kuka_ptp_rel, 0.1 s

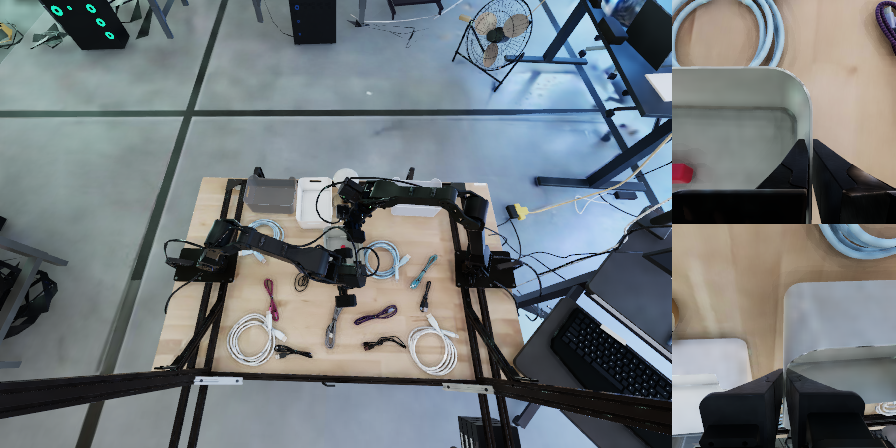R joints -19 116 90 -41 -15 -20, 122 0 103, -12 45 -89, -99 -8 9, 1. L joints -11 117 93 -40 -12 -13, -67 -28 107, 12 -44 -89, -99 -8 -9, 2. Camera -301 17 1027, 43 1 -90, 2 -100 -1

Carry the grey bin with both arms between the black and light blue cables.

R: PTP_REL {A1 -0.02, A2 0.25, A3 -0.82, A4 1.05, A5 -0.01, A6 -0.02}
R: GRIP(0.0)
L: PTP_REL {A1 0.00, A2 0.25, A3 -0.75, A4 0.99, A5 0.00, A6 0.00}
L: GRIP(0.0)
